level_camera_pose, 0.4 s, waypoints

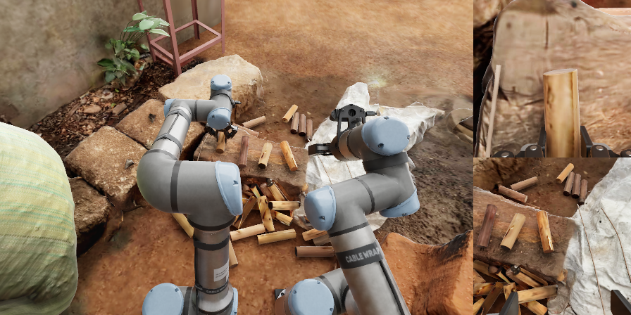R 294 658 484, 0 87 50, 100 -1 2, 88. L -37 946 755, 0 100 -2, 99 0 -16, 34. Camera 1100, 2 82 57, 100 -3 0
R574665371500587550600499502088 L491737439500600498599500484034

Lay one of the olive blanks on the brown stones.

L491732439500600498599500484000
